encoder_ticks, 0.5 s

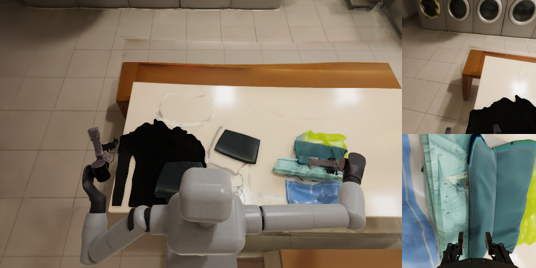R joints 78 89 -108 -59 4 -19 40, 335 -706 138, 34 -11 -93, 92 -16 36, 35. L joints 31 46 -38 -122 -70 47 24, 422 491 291, 82 21 -52, 25 -97 0, 71. Camera -139 27 1406, 47 -2 -88, -1 -100 1
2936,3062,814,1372,2093,1827,2507,35,2398,2570,1614,659,1246,2588,2319,71

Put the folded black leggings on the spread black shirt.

2974,3094,853,1339,2070,1832,2571,35,2398,2570,1614,659,1246,2588,2319,71
